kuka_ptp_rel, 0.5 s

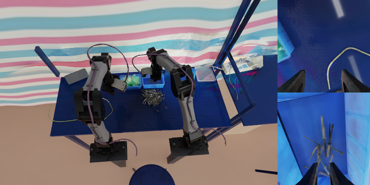R joints 19 132 109 -65 0 -61, 428 -82 45, 2 1 -100, 98 -17 2, 14. L joints -5 101 85 -78 9 108, 302 177 147, -8 -16 -98, -92 38 1, 44. Camera -172 44 973, 48 -1 -88, -6 -100 -2

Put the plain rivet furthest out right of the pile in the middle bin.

R: PTP_REL {A1 -1.27, A2 -4.93, A3 10.44, A4 -14.63, A5 -0.36, A6 2.02}
R: GRIP(44.8)
L: GRIP(44.7)
